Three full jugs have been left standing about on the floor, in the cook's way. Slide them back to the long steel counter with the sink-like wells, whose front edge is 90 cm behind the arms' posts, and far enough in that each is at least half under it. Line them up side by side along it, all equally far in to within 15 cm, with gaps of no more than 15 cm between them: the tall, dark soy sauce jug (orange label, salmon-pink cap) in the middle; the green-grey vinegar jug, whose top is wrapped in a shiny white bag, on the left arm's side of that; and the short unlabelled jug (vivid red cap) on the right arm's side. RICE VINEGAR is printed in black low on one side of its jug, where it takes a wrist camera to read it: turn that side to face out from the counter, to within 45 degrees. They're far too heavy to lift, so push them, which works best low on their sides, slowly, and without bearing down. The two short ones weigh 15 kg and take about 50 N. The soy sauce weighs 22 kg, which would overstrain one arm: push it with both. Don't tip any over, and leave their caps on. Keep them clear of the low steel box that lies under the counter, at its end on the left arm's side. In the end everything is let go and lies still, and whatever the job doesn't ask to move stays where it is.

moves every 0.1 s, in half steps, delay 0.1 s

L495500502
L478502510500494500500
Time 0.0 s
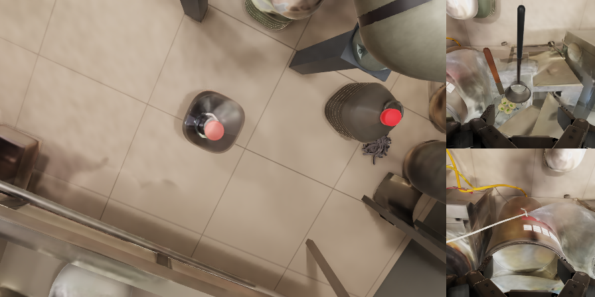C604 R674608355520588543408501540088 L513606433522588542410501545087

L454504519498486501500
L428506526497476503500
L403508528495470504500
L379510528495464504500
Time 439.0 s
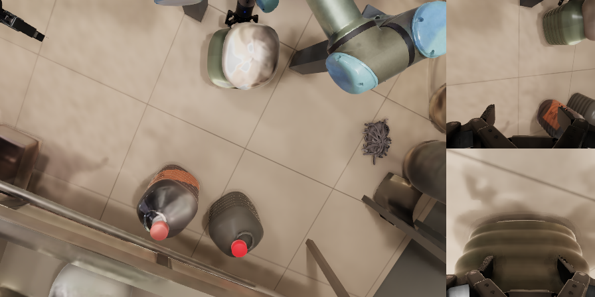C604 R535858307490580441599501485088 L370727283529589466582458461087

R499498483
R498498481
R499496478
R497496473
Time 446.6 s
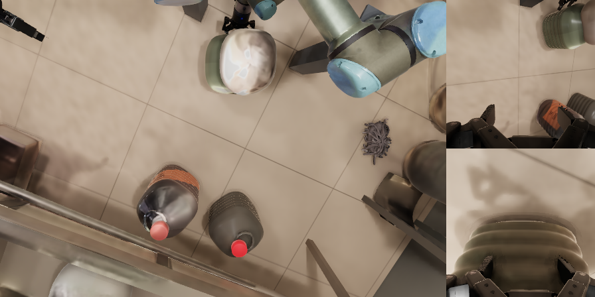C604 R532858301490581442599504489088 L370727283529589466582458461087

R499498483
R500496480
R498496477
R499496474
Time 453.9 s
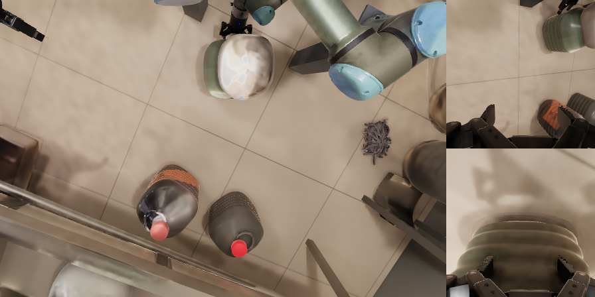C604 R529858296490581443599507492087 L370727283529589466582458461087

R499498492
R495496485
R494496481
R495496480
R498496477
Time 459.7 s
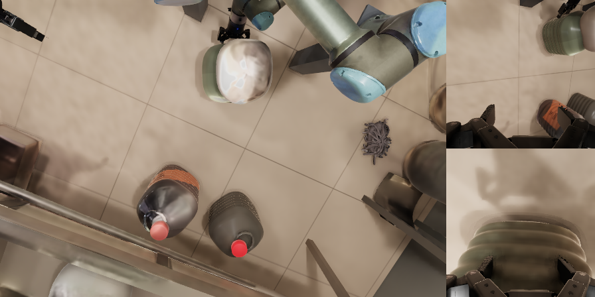C604 R526858291489581443599510495088 L370727283529589466582458461087

R497496484
R500496480
R496496477
R501496473498500501500
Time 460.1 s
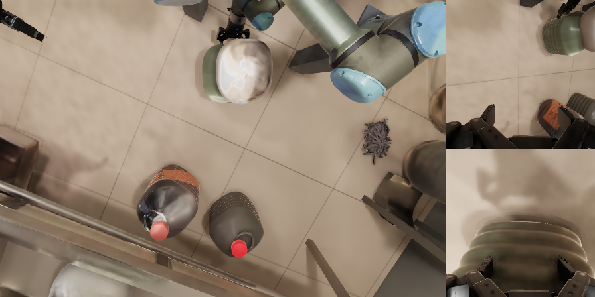C604 R526858291489582443599510495087 L370727283529589466582458461087

R498494472497500503500
R500494467
R495492465498498505500
R501494462
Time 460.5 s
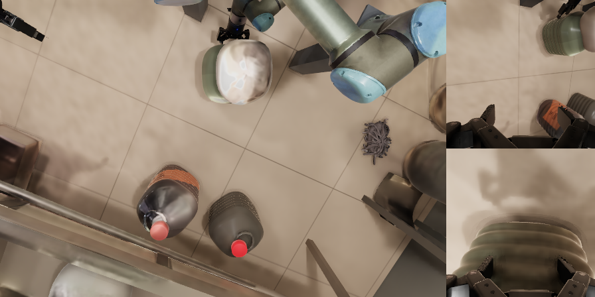C604 R525858291488582444599511495087 L370727283529589466582458461087

R494492463
R500494461
R497492464496498502500
R500500500500500500500
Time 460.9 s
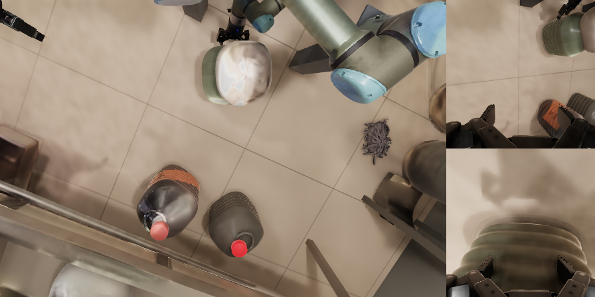C604 R525858290488582445599512497087 L370727283529589466582458461087

R500500500
R508508514
R504504509
R501502506
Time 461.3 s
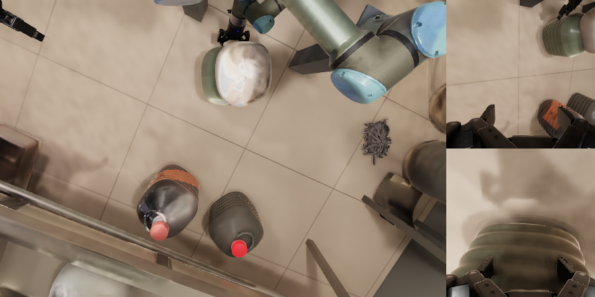C604 R525858291487582445599513496087 L370727283529589466582458461087

R497498493495498498500
R494496483490498498500
R493496484491498500500
R491496491
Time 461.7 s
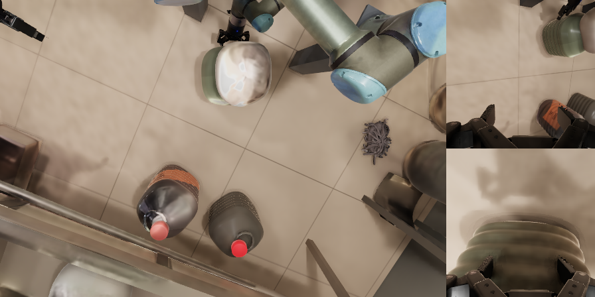C604 R525858288489580441599511497088 L370727283529589466582458461087

R495496489
R496496486
R499496483
R499496478
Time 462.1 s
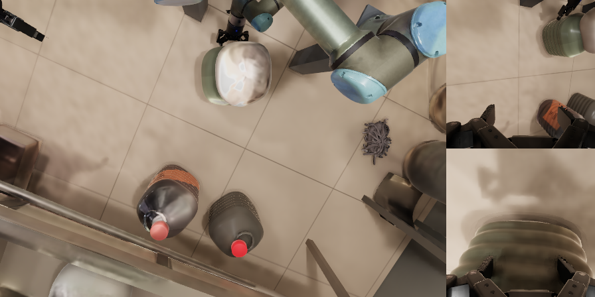C604 R524858289489580441599512497087 L370727283529589466582458461087

R496496476499500503500
R500494476
R498494472
R500500500500500500500
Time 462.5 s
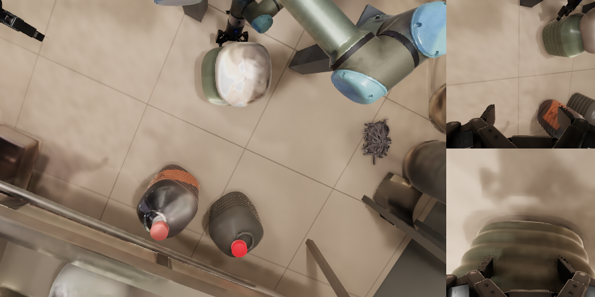C604 R524858288488581442599513497087 L370727283529589466582458461087

R500500500
R505506506
R499502503
R501502506
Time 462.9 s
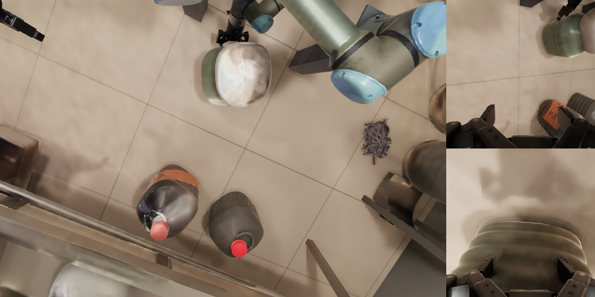C604 R524859289487581442599513497087 L370727283529589466582458461087

R498498495497500499500
R496496486495500498500
R494496483
R494498487
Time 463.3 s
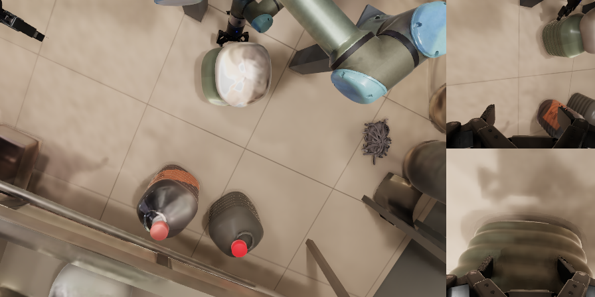C604 R524859288488580441599512497088 L370727283529589466582458461087

R497496484
R498496481
R502494479
R501494478496500502500
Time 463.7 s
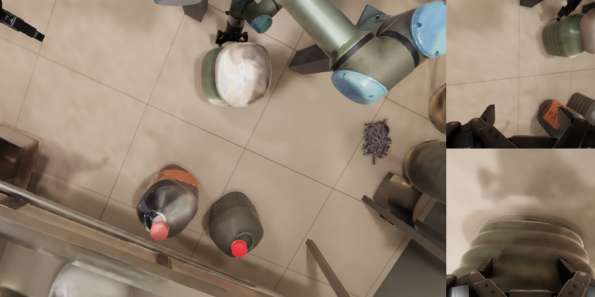C604 R523858287488580442599512497088 L370727283529589466582458461087

R503494477
R503494477
R501492473499500503500
R504494470
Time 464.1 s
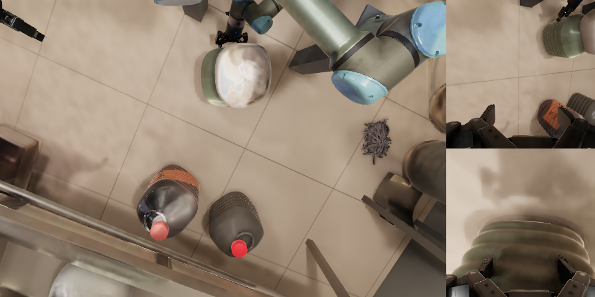C604 R523858287488580442599513497087 L370727283529589466582458461087

R500490467
R500500500500500500500
R500500500
R505506506
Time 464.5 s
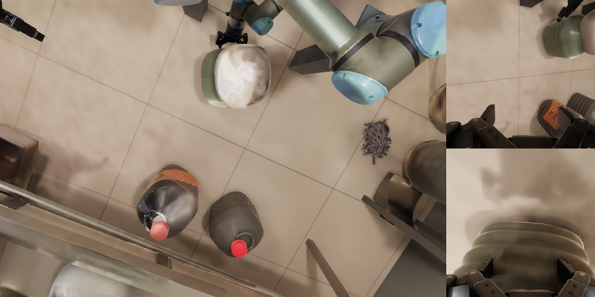C604 R523858287487581443599514497087 L370727283529589466582458461087

R502504505
R501502506
R499498494497498499500
R497496484495498498500
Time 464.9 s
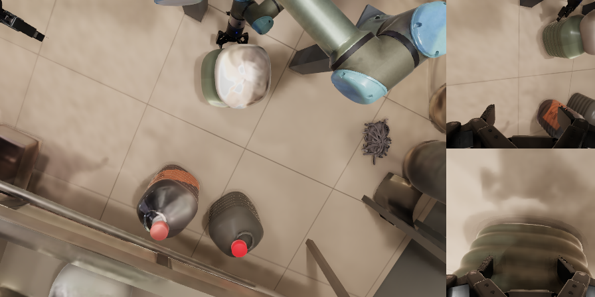C604 R524859287487581442599514497087 L370727283529589466582458461087

R494496483
R492496488
R496496486
R499496483
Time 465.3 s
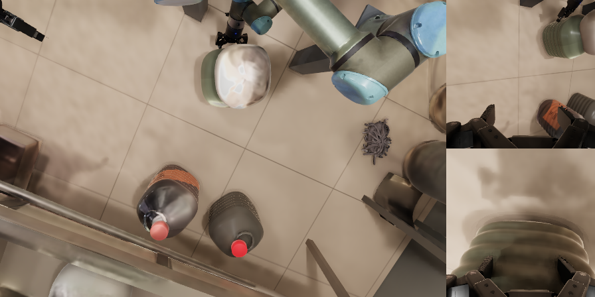C604 R523858286488580441599513497087 L370727283529589466582458461087

R498496481
R500496476498500501500
R497494475
R503494472
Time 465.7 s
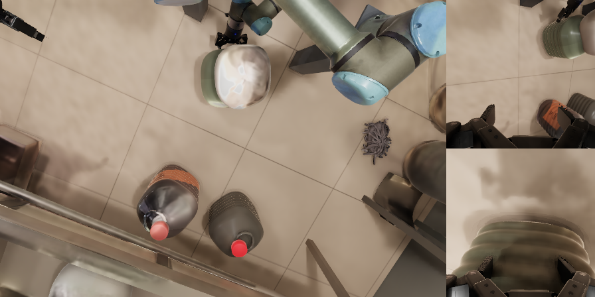C604 R523858286488580442599513497087 L370727283529589466582458461087

R497494469497500503500
R500494467
R497492469
R500500500500500500500
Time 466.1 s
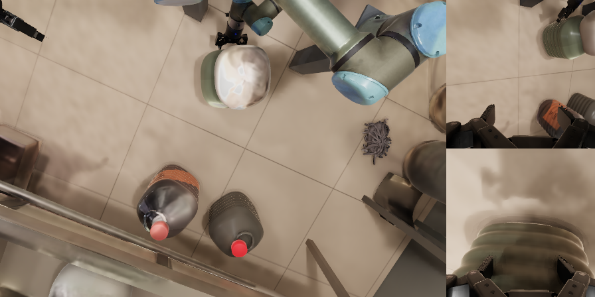C604 R523858286487581442599514497087 L370727283529589466582458461087

R500500500
R508508514
R502504510
R501502506
